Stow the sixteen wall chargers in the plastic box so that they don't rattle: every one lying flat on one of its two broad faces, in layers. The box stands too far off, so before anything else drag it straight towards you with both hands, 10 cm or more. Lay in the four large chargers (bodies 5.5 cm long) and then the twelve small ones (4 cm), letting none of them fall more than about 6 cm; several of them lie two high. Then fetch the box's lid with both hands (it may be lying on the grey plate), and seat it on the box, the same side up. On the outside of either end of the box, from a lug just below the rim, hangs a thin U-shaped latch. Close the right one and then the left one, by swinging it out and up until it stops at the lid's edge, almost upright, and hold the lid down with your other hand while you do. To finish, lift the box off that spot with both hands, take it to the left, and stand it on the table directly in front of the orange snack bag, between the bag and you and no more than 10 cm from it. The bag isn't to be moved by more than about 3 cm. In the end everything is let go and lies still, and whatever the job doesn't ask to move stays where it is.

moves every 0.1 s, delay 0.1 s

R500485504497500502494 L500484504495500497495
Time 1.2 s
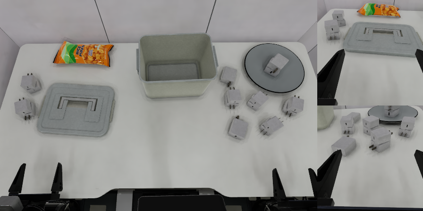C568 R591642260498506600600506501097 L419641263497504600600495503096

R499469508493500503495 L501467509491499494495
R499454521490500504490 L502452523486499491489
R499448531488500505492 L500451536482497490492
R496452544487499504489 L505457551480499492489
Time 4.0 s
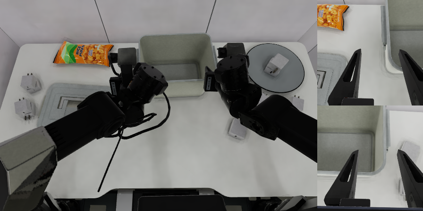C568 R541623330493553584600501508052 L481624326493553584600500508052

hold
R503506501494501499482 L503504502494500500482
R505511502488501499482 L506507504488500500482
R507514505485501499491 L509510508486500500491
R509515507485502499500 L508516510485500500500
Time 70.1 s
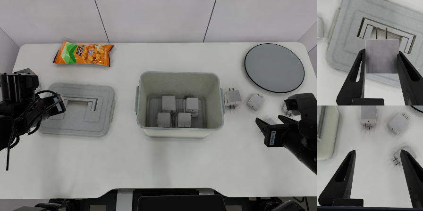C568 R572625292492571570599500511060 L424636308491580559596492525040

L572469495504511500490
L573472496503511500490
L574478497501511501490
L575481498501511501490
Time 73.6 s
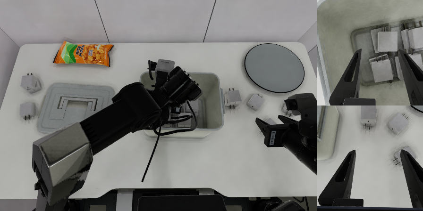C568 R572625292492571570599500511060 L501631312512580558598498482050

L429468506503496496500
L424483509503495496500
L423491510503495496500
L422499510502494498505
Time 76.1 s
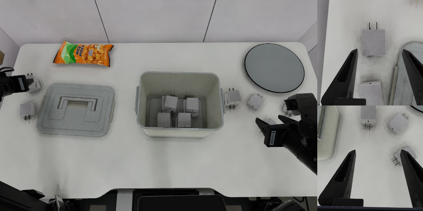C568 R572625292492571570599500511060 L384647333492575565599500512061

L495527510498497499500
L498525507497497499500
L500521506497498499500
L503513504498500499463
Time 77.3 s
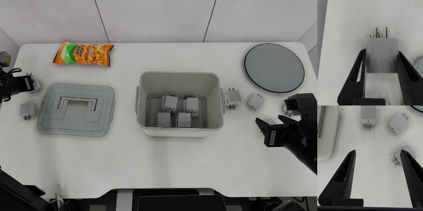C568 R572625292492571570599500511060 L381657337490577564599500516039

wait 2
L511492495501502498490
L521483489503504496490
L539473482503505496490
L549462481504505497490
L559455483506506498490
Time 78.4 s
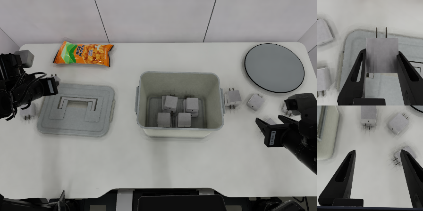C568 R572625292492571570599500511060 L415641327502576565599491507039

L565458488505506500490
L567462489504505500490
L569465489503505500490
L571471490503506500490
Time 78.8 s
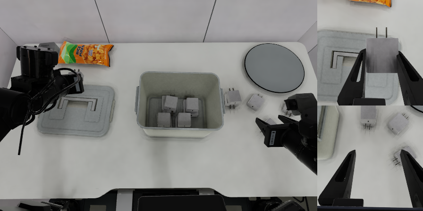C568 R572625292492571570599500511060 L440627322504574567600491503039

L572477490502505500490
L573487490500505500490
L575492491500505501490
L574505491499504502490
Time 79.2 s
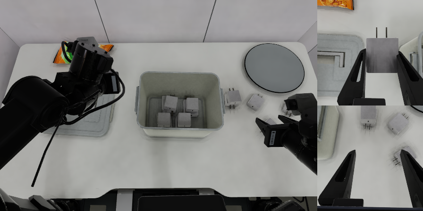C568 R572625292492571570599500511060 L467618319507573568600491499039

L575515491499504503490
L569530491498503504490
L565540493498502504490
L551548496497501505490
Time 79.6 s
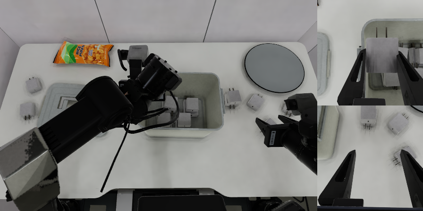C568 R572625292492571570599500511060 L494623316508573568600493497039

L541551499497500505490
L526547503498499505490
L517542505498499504490
L508533506498498503490
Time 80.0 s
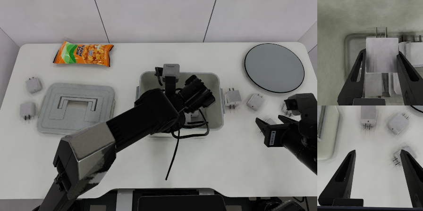C568 R572625292492571570599500511060 L508641316503576565600498497039

L503523507
L501511505500499501514
L499502503501499501512
L499498503501499500508
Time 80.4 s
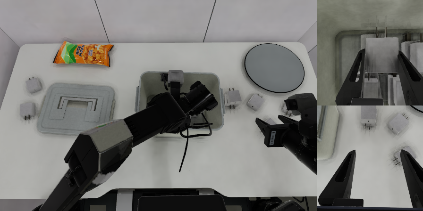C568 R572625292492571570599500511060 L510649317500577563600501498045

L499497502
L499498502
L498498502
L499498502
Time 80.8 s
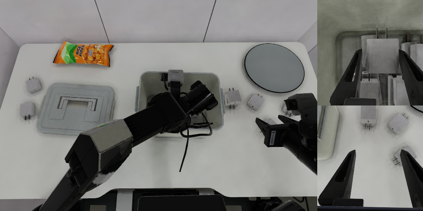C568 R572625292492571570599500511060 L510649317500577564600501499049

L499498501
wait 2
R499493501499501501500 L498486496501501499500
R498485503498501501500 L496473491502502498500
R495486516493501501500 L487455483504504497500
R492492526488501501500 L480443477505505496500
R493508534486502499500 L465443474505505496500
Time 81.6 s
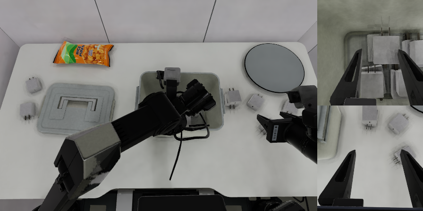C568 R571622294492576565599502510060 L506640314502576565600500497049

R493518537486502499500 L454446475505505496500
R494525534488501499500 L441459477505503496500
R495527533490501499500 L435468480505502495500
R495527529492501499500 L429481480503501497505
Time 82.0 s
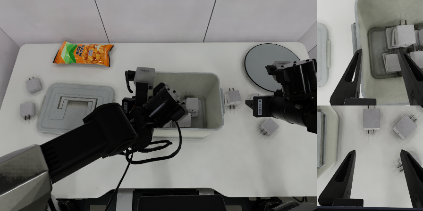C568 R568629307495586550600502508060 L489625305508572569600499490049

R495526527493500499500 L428488480503500497505
R495525523494500500500 L432495480503500498507
R496522521495501500500 L436500480502499498505
R497519518495500499500 L446502481501498498506
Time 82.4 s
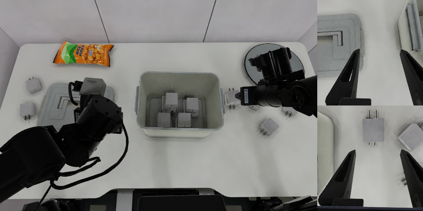C568 R567639315496591541600501508060 L464623297509571570599499489056

R497517516496500499500 L453503483501497499500
R497516512496500500500 L464503486500497501500
R498514509495500500500 L470504488499496502500
R499507506 L484503492
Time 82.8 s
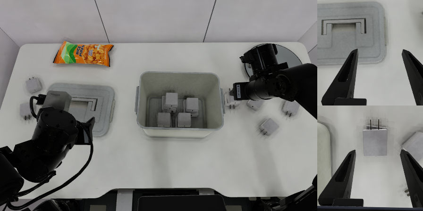C568 R565646320497594535600500507060 L447625291505571571600500493060

R500502504 L494502496
R500499502
R499498502
R499498502
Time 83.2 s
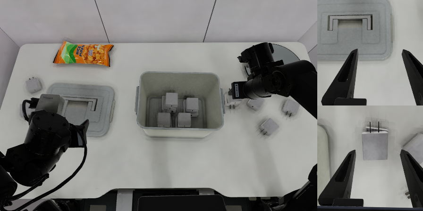C568 R565648321498594533600500507060 L444626290503571570600501495060

R499498502
hold
hold
hold
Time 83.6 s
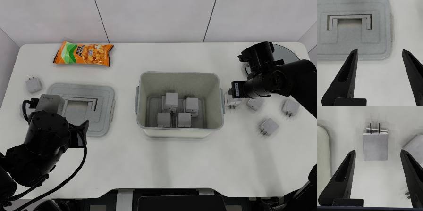C568 R565647322497594534600500507060 L445626290504571570600501494060

hold
R499513502
R498525505500498500500
R498531502499497499500
R499529501
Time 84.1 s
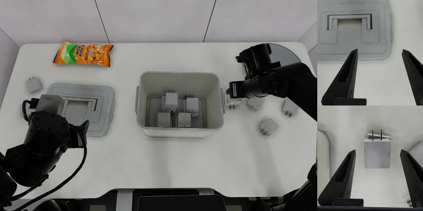C568 R564652324496593535600501509060 L445626290504571570600501494060

R500517499498499499464
R501508498499499500464
R501503498499500500477
R501503498499501500486
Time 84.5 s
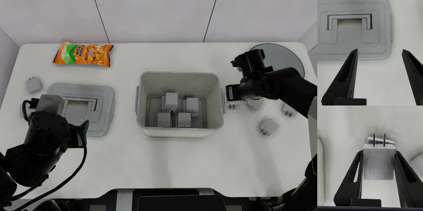C568 R564657324496594535599500511039 L445626290504571570600501494060

R501502498499501500486
R501502498499500500486
R501502499
R501502499
R501502499
R501501499
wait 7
R499485496503499501490
R498469494507498502490
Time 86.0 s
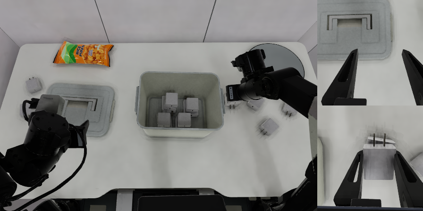C568 R564657324496594534599501511039 L445626290504571570600501494060

R492446493513497506490
R486429493518496509490
R472425490520495510490
R461427488522495511490
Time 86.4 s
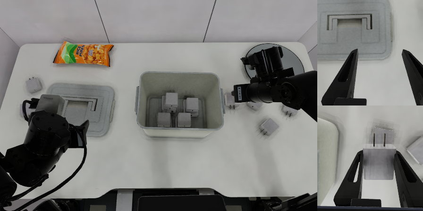C568 R562640319488589544599506514039 L445626290504571570600501494060

R445445483518495512490
R435461479514497512490
R428483477507498509490
R425498476501499507490
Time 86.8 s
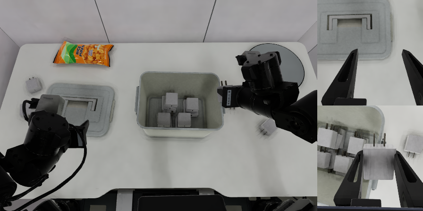C568 R543624311476577559597517517039 L445626290504571570600501494060

R425512480495500504490
R427521483492501502490
R437528490489503500490
R446532495487504499490
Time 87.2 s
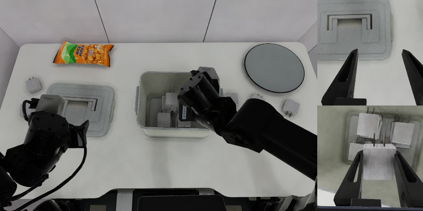C568 R517632302477582551597521510039 L445626290504571570600501494060

R461532501488505499490
R471531505490504499490
R482523505493503500490
R487515506496502501490
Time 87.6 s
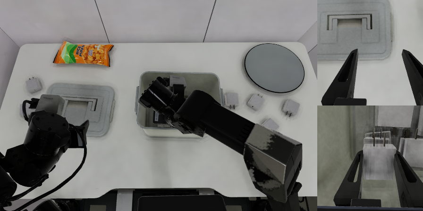C568 R505647302485592537599516499039 L445626290504571570600501494060

R492504504499501502514
R494500503500501502512
R496498502501501502508
R495494502502500503500
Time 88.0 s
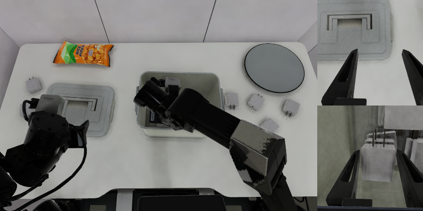C568 R503651302487593533599515497050 L445626290504571570600501494060

R496493502502500503500
R496493502502500503500
R497495501
R498497501
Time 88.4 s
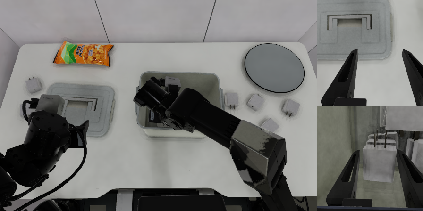C568 R503650302486593534599516497050 L445626290504571570600501494060

R498498500
hold
hold
hold
